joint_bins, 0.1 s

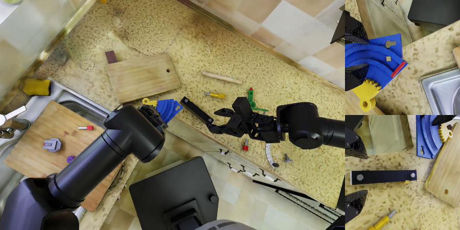R joints 73 -102 -48 -128 -98 27 -22, 388 -226 74, 43 30 -85, 49 -87 -7, 61. L joints -77 24 -79 -91 -119 -73 17, 458 -14 84, 5 -34 -94, 95 31 -6, 38. Camera 363 79 799, 13 -20 -97, -36 -92 14

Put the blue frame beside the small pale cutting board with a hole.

128 127 128 128 130 128 127 170 123 127 119 131 132 134 127 0
